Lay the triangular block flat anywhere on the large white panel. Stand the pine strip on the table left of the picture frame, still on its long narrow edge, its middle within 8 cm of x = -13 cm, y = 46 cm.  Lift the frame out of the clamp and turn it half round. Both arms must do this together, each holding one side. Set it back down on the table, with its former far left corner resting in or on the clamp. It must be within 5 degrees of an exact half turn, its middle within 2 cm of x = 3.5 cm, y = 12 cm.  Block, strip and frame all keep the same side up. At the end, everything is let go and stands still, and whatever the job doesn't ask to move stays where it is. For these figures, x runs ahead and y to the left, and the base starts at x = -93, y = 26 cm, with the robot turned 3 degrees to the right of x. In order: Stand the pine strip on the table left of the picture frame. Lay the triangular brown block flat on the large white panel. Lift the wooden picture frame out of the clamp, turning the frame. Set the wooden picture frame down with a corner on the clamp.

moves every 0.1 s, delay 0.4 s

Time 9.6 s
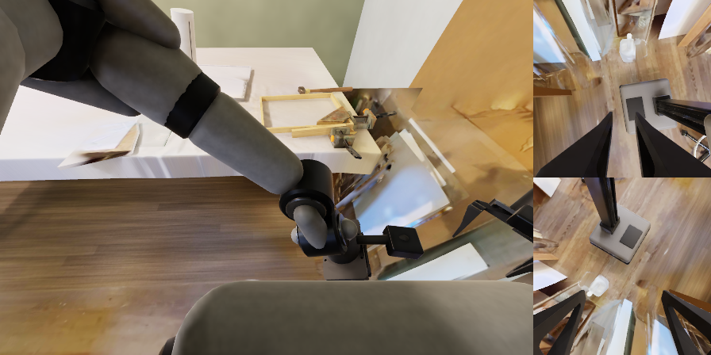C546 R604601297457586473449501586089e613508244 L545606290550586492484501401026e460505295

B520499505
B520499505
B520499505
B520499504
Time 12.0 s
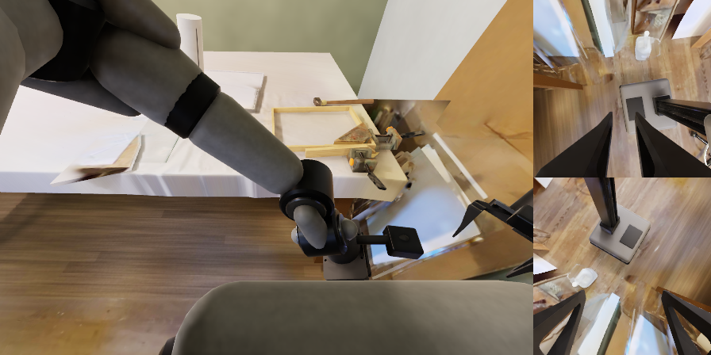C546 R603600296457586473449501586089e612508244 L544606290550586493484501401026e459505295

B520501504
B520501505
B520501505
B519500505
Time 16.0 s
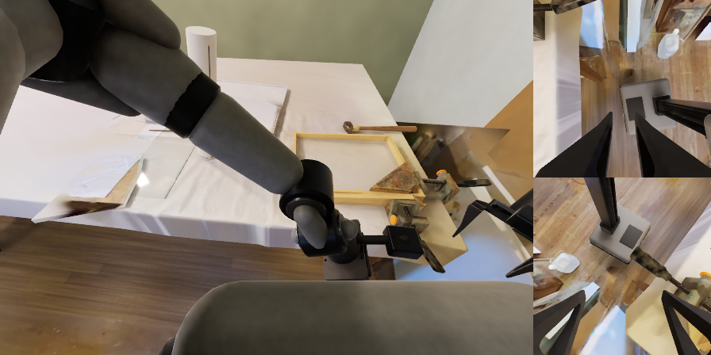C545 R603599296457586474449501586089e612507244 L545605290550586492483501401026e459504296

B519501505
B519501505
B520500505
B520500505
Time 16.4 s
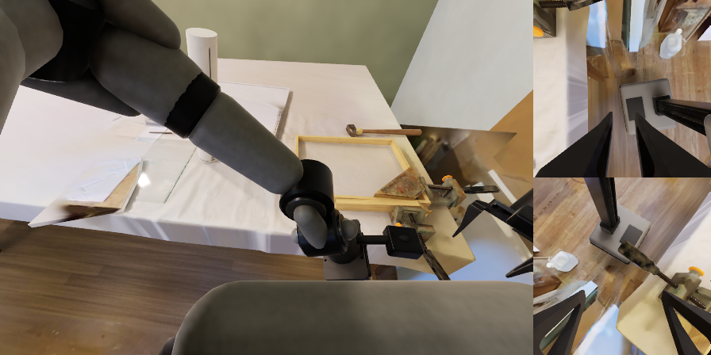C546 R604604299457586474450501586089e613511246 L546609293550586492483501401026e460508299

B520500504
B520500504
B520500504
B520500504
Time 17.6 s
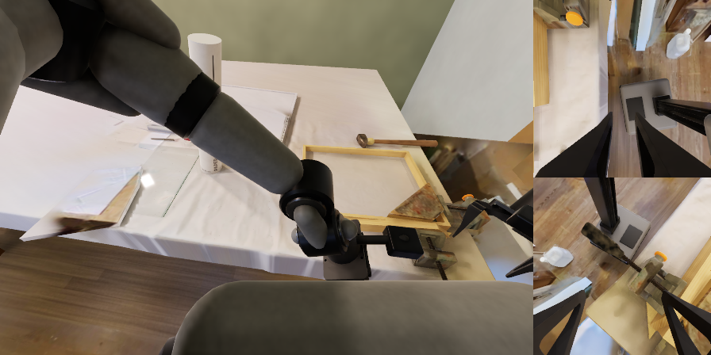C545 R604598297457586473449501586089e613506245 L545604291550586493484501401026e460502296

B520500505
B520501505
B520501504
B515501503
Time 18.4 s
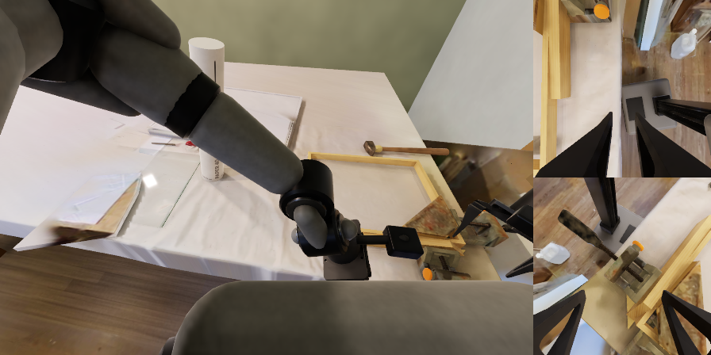C546 R603600298457586473449501586089e612508245 L544606291550586492484501401026e459505296

hold
B507501500
B512501500
B516500500
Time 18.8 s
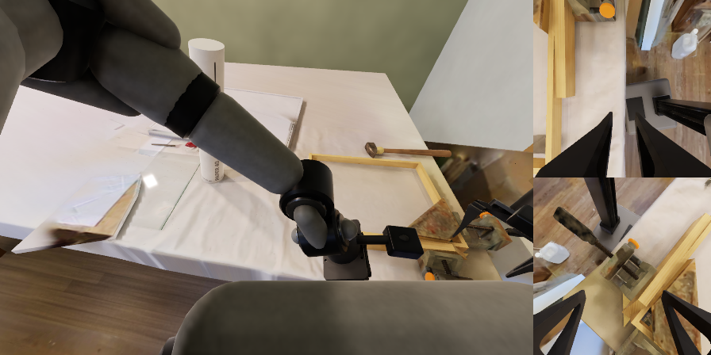C546 R603600296457586474449501586089e612508245 L544606290550586492484501401026e459505296

B519500500
B520500500
B520500500
B520500500
B520500500
B520500500
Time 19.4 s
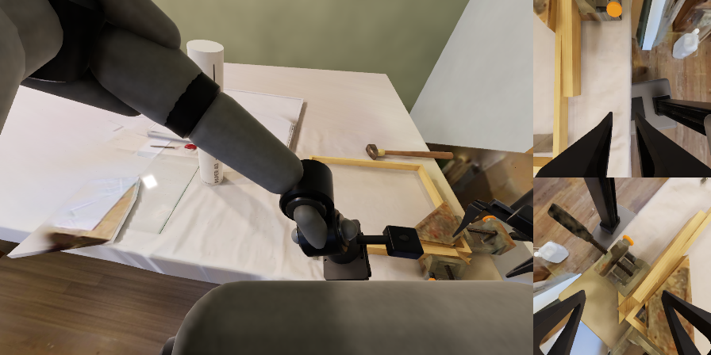C545 R600596292457586474450501587089e608504240 L541602286550586492482501402026e455501293

B520501500
B520501500
B519501500
B519500500
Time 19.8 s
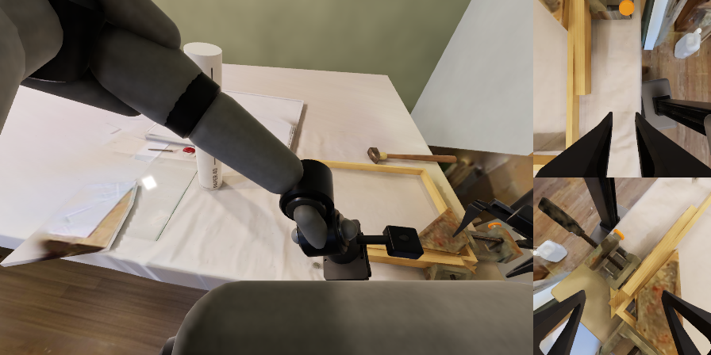C545 R606599295457586474449501586089e615507243 L547605290550586492483501401026e462503295

B519500500
B520500500
B520500500
B520500500
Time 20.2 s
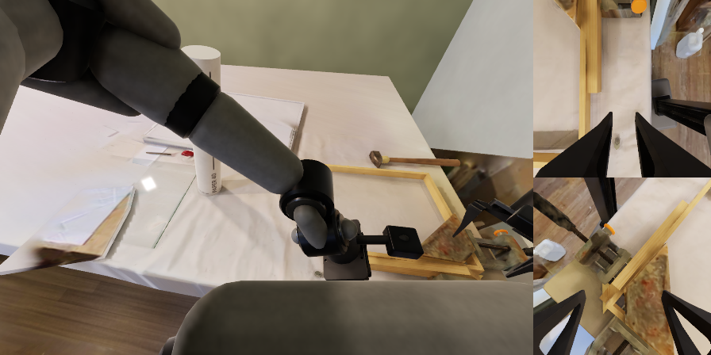C546 R604600297457586474449501586089e613508245 L545606291550586492484501401026e460505296

B520500500
B520500500
B520500500
B515501500
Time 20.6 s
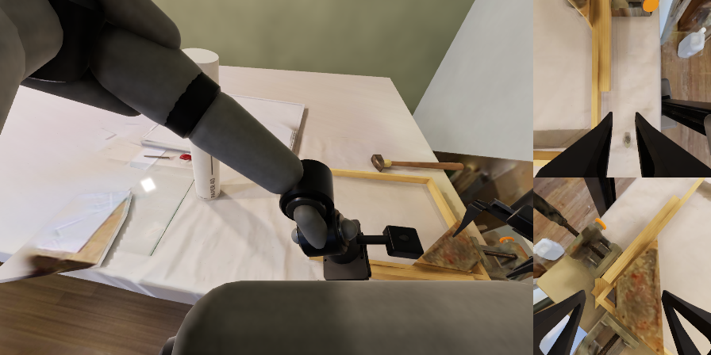C545 R604598297457586473448501585089e613505245 L545604290550586493485501401026e460502295

B510501500
hold
hold
hold
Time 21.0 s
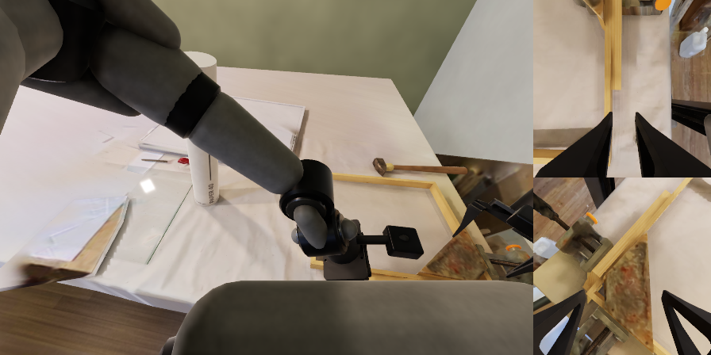C545 R604599295457586474450501586089e613507242 L545605289550586492483501402026e460504295

hold
L501506498
L503512496500501499500
L504519495
L506521496
L508523497
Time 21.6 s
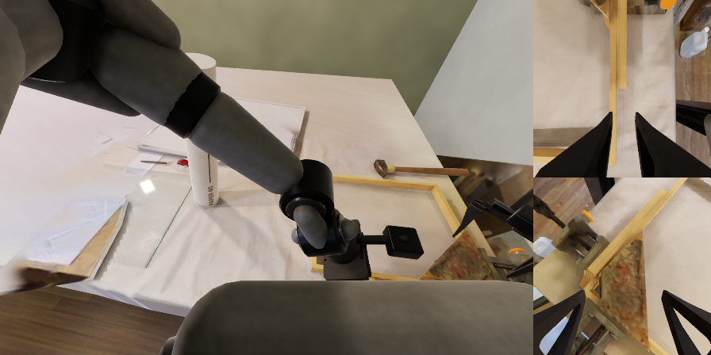C545 R601600298457586474449501586089e610508246 L542606291550586492483500401026e457505298

L508523500
L512517506
L515511510
L520504507
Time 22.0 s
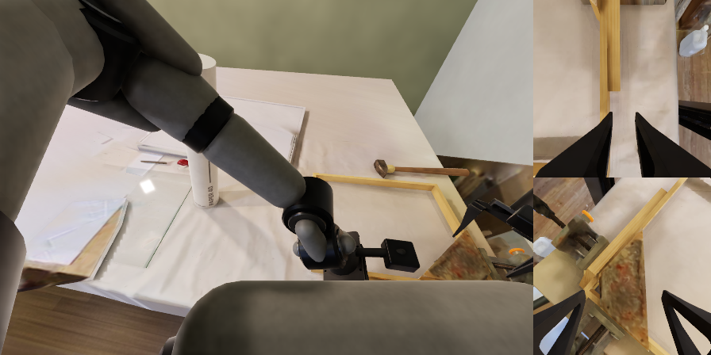C545 R601600298457586474449501586089e610508246 L543614289549586491482500402026e460511301

L524499501
L525498495e515512506
L524499496e515513505
L522499497
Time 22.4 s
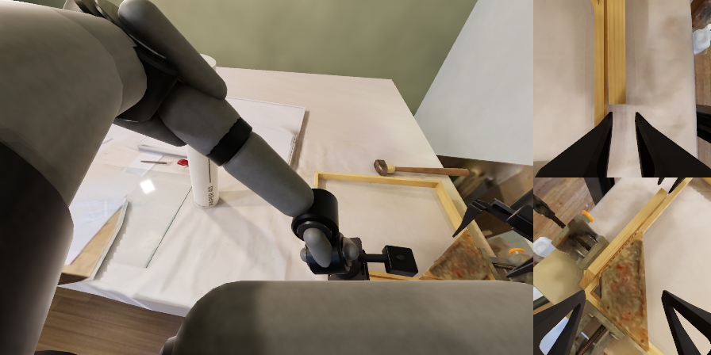C545 R601600298457586474449501586089e610508246 L549620292550586491482501402026e466518305

L520498496
L515499498
L510499499
L504500502
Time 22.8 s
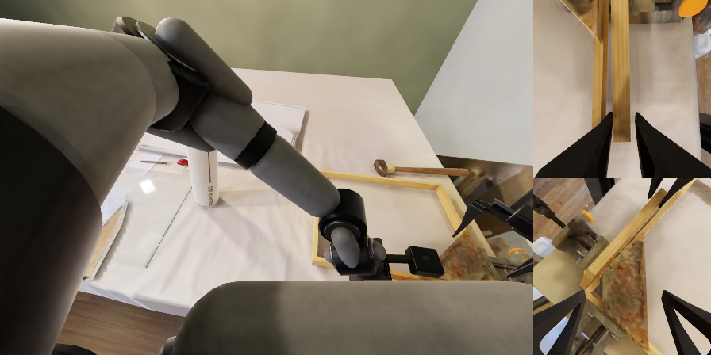C545 R601600298457586474449501586089e610508246 L559619289550586491481500402026e472522307

L501500502
L500500503500498500482
L500500502500499500482
L500500502500499500492
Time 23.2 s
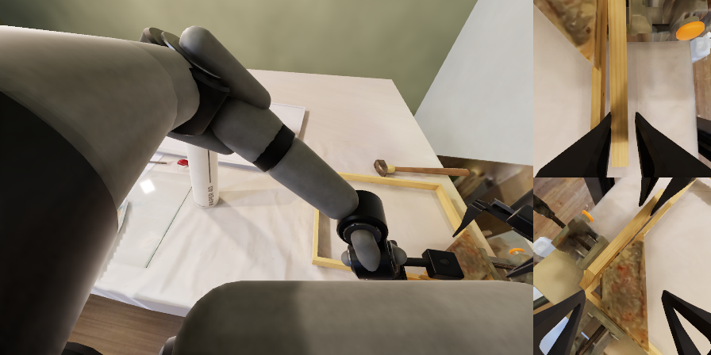C545 R601600298457586474449501586089e610508246 L563618288550586490481500402026e475523308

L500500502
L500500502
L500500502
L499494502500499500505
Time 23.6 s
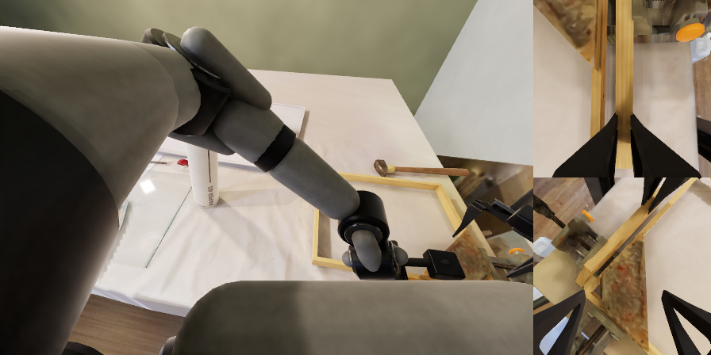C545 R601600298457586474449501586089e610508246 L563618288550586491481500402013e476523308

L498488501
L496476499
L491469499e489470491
L492473501e491472491
L493481501
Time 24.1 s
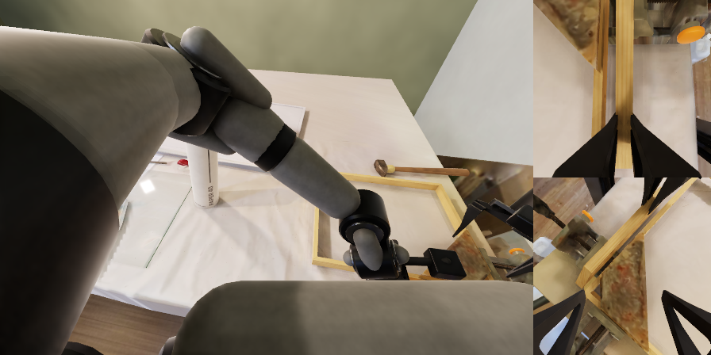C545 R601600298457586474449501586089e610508246 L564617288551586491482500402013e475522307

L496491499
L498496497
L498500498
L498500498
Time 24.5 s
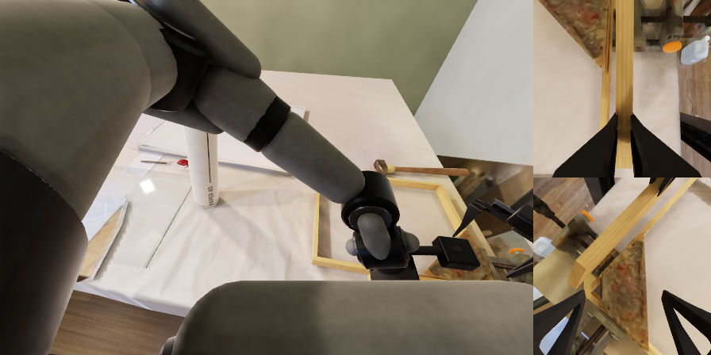C545 R601600298457586474449501586089e610508246 L561607289551586492483501401013e472515305

L498500498
L498500498
L498500498
hold
hold
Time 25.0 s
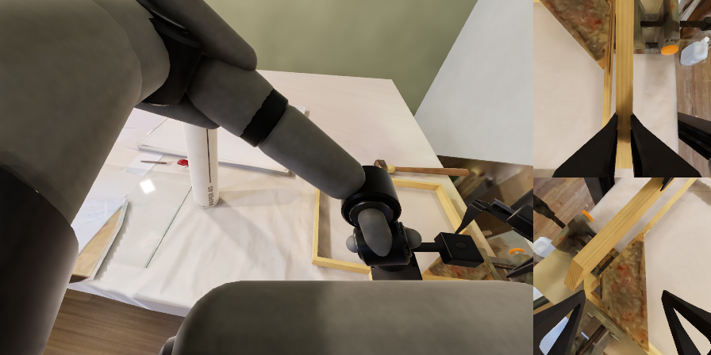C545 R601600298457586474449501586089e610508246 L561606289551586492483501402013e471513304

hold
hold
L492500501500501500500
L484500503501502500500
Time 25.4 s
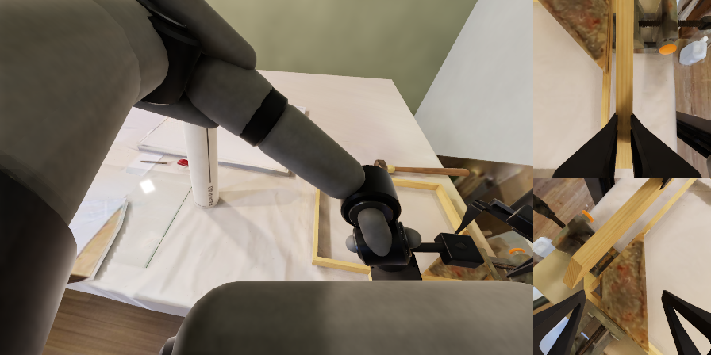C545 R601600298457586474449501586089e610508246 L561606288551586491482501402013e470512304

L473500508501502501500
L467500511501503501500
L468499511501503500500
L467499511502502500500
L467498510502503500500
L465499510501503500500
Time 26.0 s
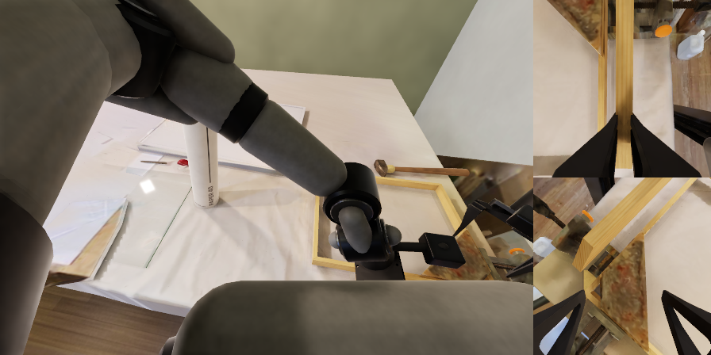C545 R601600298457586474449501586089e610508246 L551606289548587489479499402013e464509301

L465498512501503500500e469492480
L464498511501503500500e469493478
L464499510501503500500
L464500510502503501500
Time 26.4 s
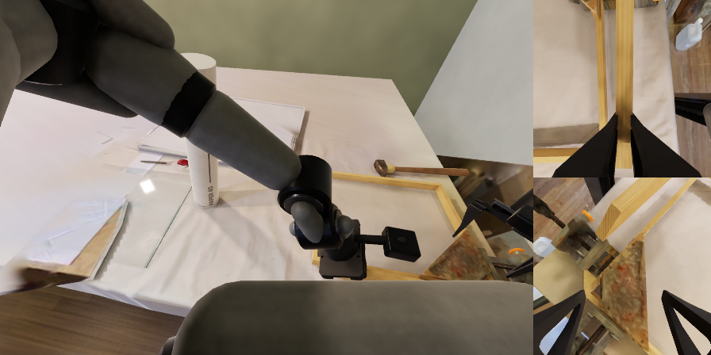C545 R601600298457586474449501586089e610508246 L539606292547587488475500403013e454505296

L465498511502503500500
L465498510501503500500
R501504501 L463499511501503501500
R502508502499498500500 L463499513502503501500e475502474
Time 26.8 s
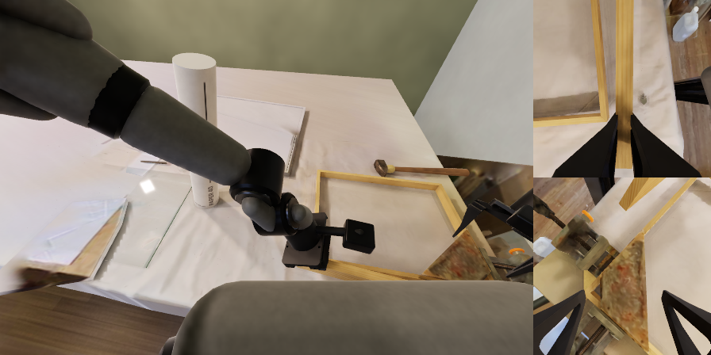C545 R601600298457586474449501586089e610508246 L523607296545588486470500405013e442501286

R502511503 L462499514503503501500e473506473
R500512504499497501500 L463501511501502500500
R500512502498497501500 L463501509500503500500
R501513502498497501500 L461502511
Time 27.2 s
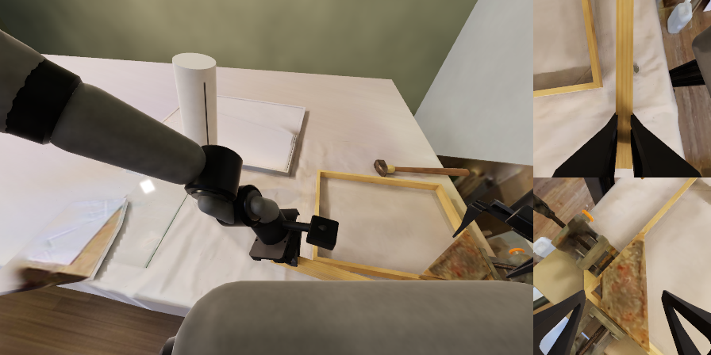C545 R601601298457586473449502586089e610508247 L508606298543589483464500407013e434499276

R499512502 L461500512502503501500e483507477
R499511501 L461500511502503501500e482509478
R498510500 L461502509501502501500
R499510500 L461504508500502501500
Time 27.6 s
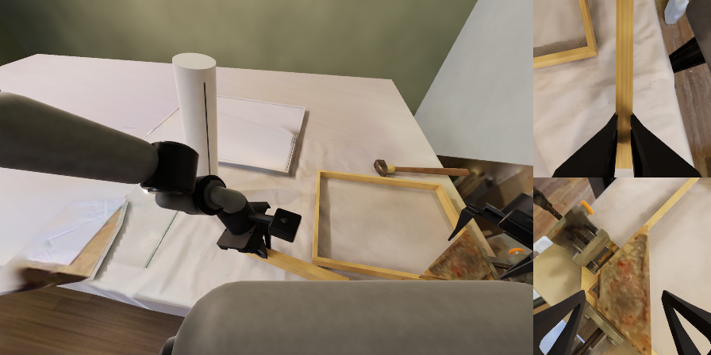C545 R602606299457585469446503584089e610511252 L495606302542589482460500408013e427500267

R498509500 L462503508500503501500
R499508500 L466504507500503501500e490509490
R499507500 L468511506500503501500e490512496
R499507500 L468518505500503501500
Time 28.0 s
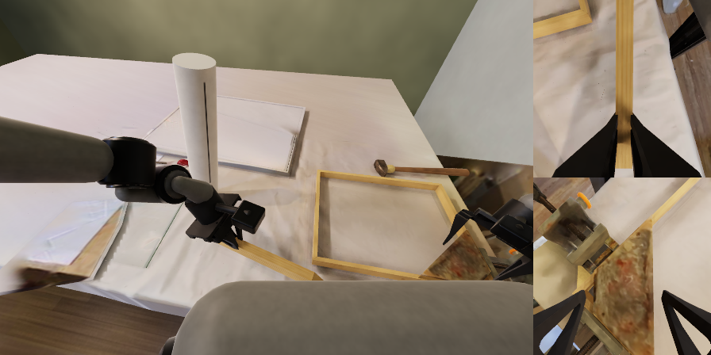C545 R602610298457585469446503584089e611512255 L482605305541590482456502410013e422502260

R499505501 L477516501
R500504501 L488517500
R500504500 L492522500
R500503500 L492526501
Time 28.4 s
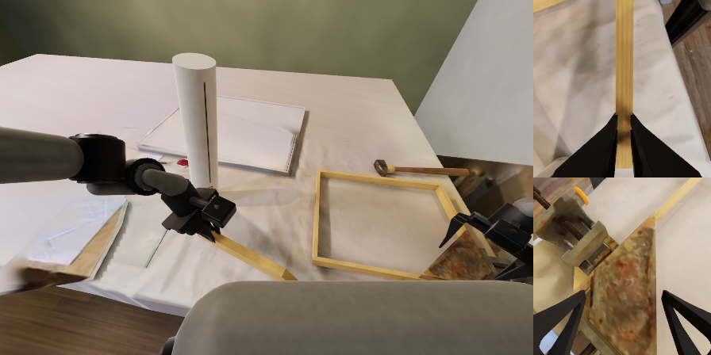C545 R601612298457585469445503584089e611514256 L468608309538590481452502412013e419505258

L497523501
L502516500
L501511501
R499500501500500500471 L500506502
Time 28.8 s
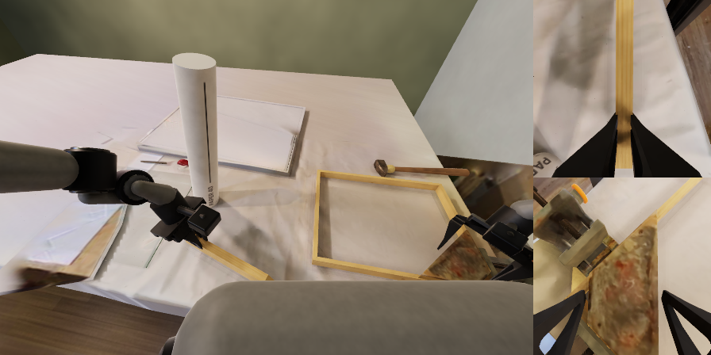C545 R601613298457585469445503584089e611514256 L463614309538591480452501412013e418507260

R500500501500500500471 L501504502
R500500500500500500484 L501502502
R500500500500500500488 L501502502
R500500500500501500488 L500502502
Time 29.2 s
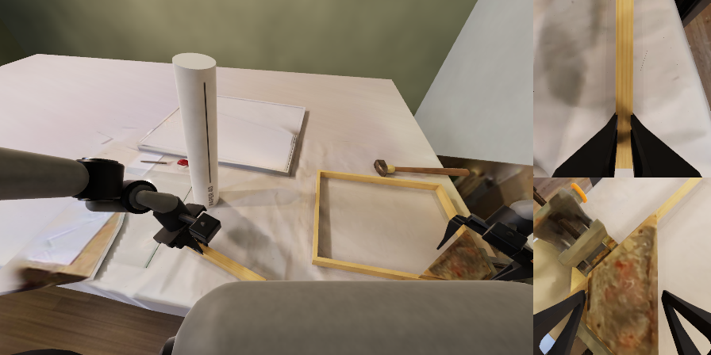C545 R601614298457585469445503583083e611514257 L462619309538590480452500412013e418509264

R500500500500501500488 L500502502
L500502502500500500524
L500501501500500500524
L500501500500500500516
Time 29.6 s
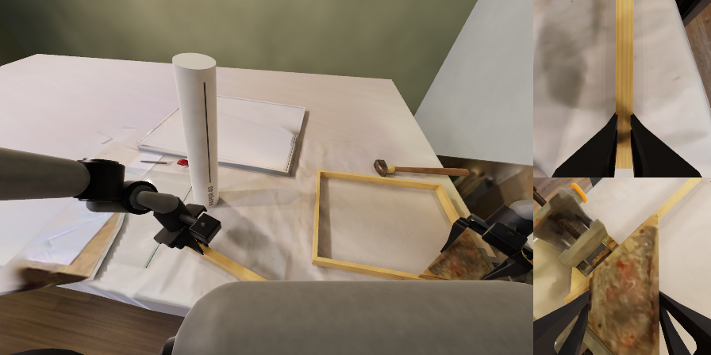C545 R601614298457585469445503583073e611514257 L462619309538590480452500412013e418510264

hold
hold
hold
hold
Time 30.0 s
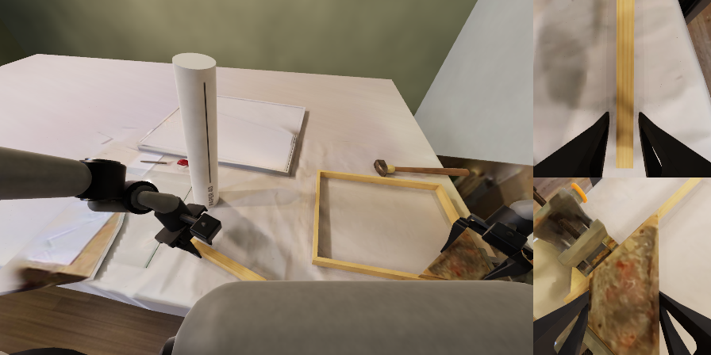C545 R601614298457585469445503583073e611514257 L463620309538590480452501412035e418510265

R500493501 L500493500
R500486501 L500487500
R500471501 L500474500e497492480
R500460501 L500464499e496489472
R500464501 L499468501
R500474500 L499477501
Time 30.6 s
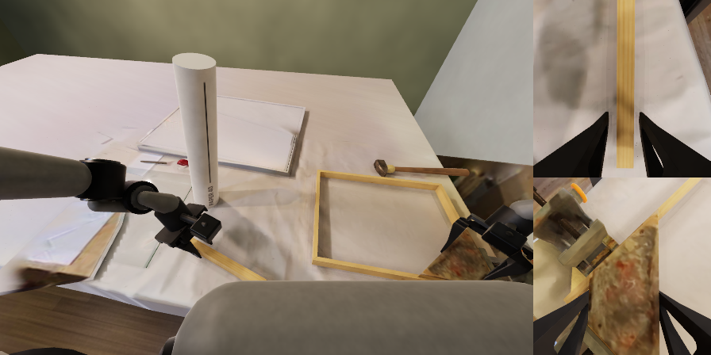C545 R601613298457585468445503584073e611513256 L463619309537591480452501413035e418509264

R500486499 L501487499
R500494500 L502492499
R499498500 L501496499
R499498499 L501497498
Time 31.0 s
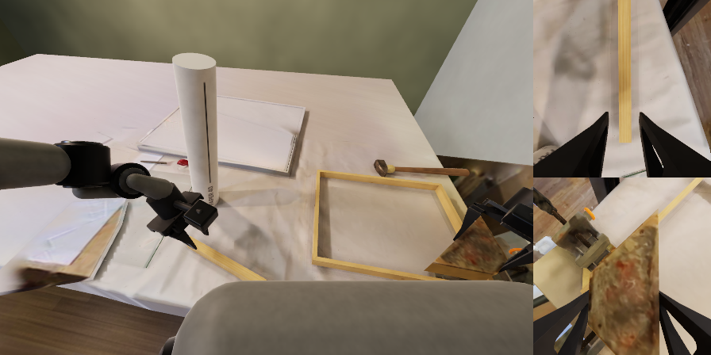C545 R601600298457585469445503584073e610509250 L462608309537591480451501413035e418506257

R499498499 L501497498
R499498499 L501498499
hold
hold
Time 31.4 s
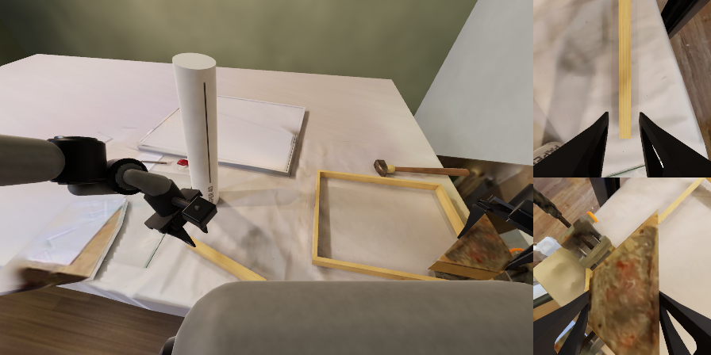C545 R601599298457585469446503584073e610509248 L462607309537591480451501413035e418506256

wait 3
R494500506500501500490
R488500512500503500490
R479500520500506500490
R474500525500508500490
R472499525501507500490
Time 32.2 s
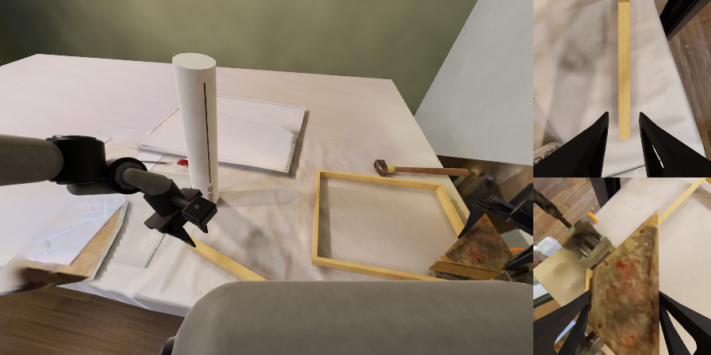C545 R601599298457585469445503584073e610508248 L462607309537591480451501413035e418505255

R473500525501507500490
R473500526501508500490
R471500527501508500490
R470500527501508500490
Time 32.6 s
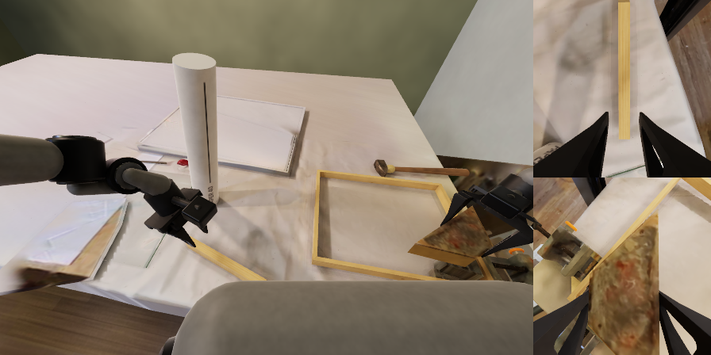C545 R592598307455585473454504589073e609508250 L462607309537591480451501413035e418505255

R471500528501508500490
R472500527501508500490
R471500527501508500490
R470499529502508500490
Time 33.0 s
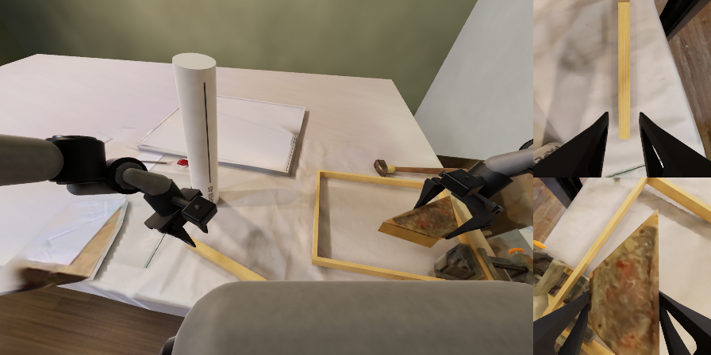C545 R583598315453585478464504593073e609508252 L462607309537591480451501413035e418505255

R470498529502508500490
R470499527501508500490
R471499528501508500490
R470499528501508500490
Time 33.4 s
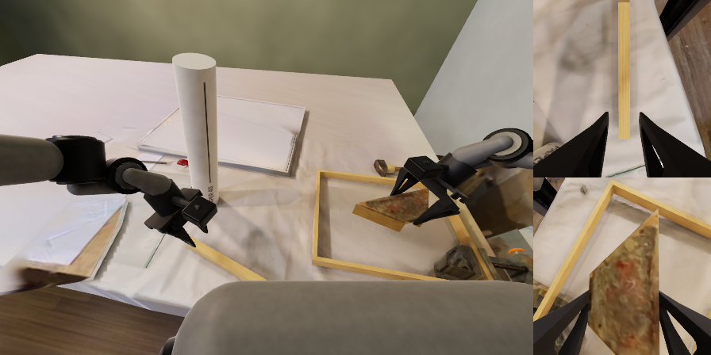C545 R573599325451585484476504597073e608508258 L462607309537591480451501413035e418505255

R469499528501508500490
R469500527501508500490e496508522
R470501526501507500490e496510522
R470503524500508500490
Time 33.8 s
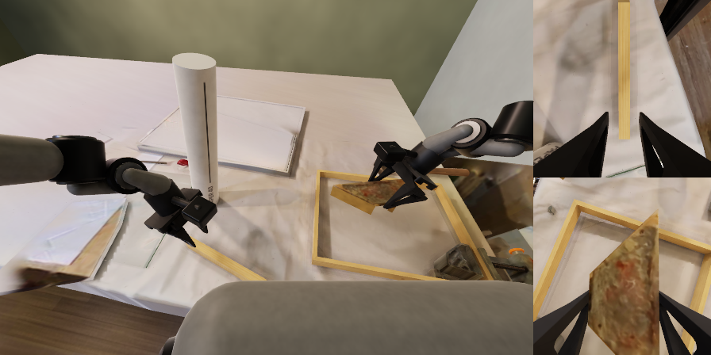C545 R561598337449586492490504599073e606509266 L462607309537591480451501413035e418505255

R471504524500508500490
R471504525500508500490
R472500529501509500490
R472501529501509499490
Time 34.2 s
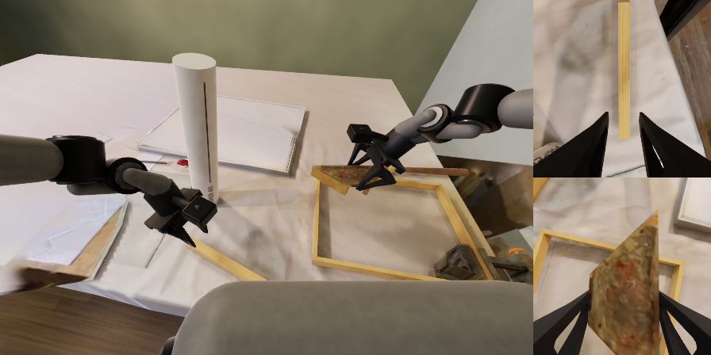C545 R549597347449586499501502600073e603511274 L462607309537591480451501413035e418505255

R472502527501508499490
R471503526501508500490
R471502527500509500490
R472502527500509500490
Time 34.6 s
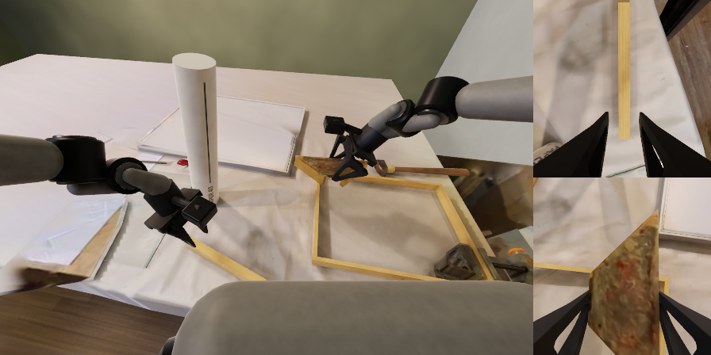C545 R539597357449586505513502599073e598514283 L462607309537591480451501413035e418505255

R470502527501508500490
R470502526501508500490
R471503526500508499490
R471502526500509500490e476519522
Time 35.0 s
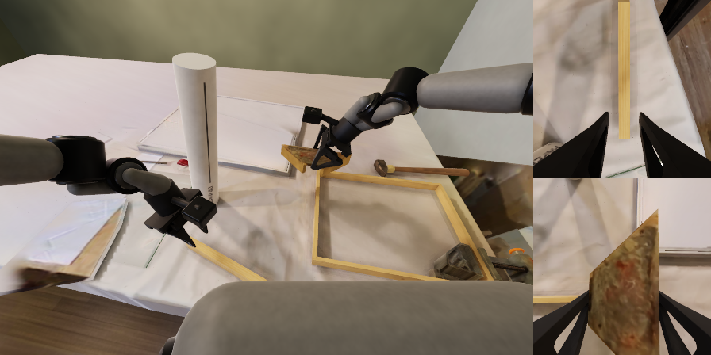C545 R528597367451586511525502597073e592517292 L462607309537591480451501413035e418505255

R470502526501509500490e475519521
R471504524500508500490
R471505524500508499490
R470502526501509499490
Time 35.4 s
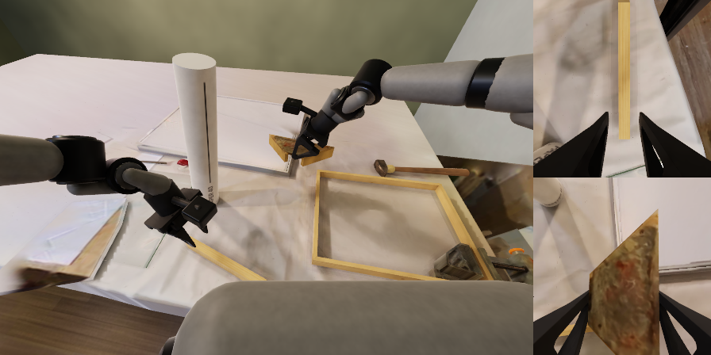C545 R519597376452586516534501594073e584521300 L462607309537591480451501413035e418505255

R469501525501508500490
R468502524500508500490
R471505525500509499490
R474505520500507499490
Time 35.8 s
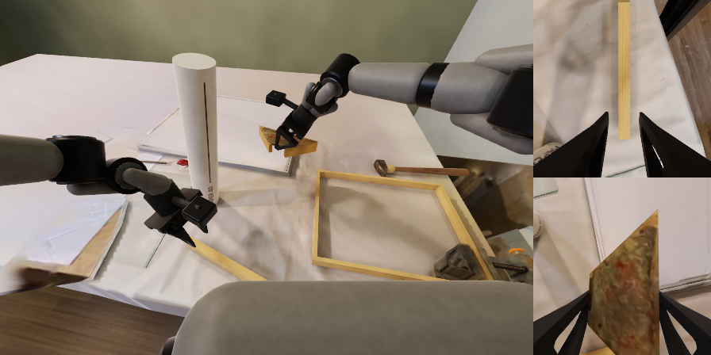C545 R507597388455587523547501588073e570527308 L462607309537591480451501413035e418505255

R474513516500506499490
R475521516500507499490
R480529509499504500490e457513500
R482531501e471514500
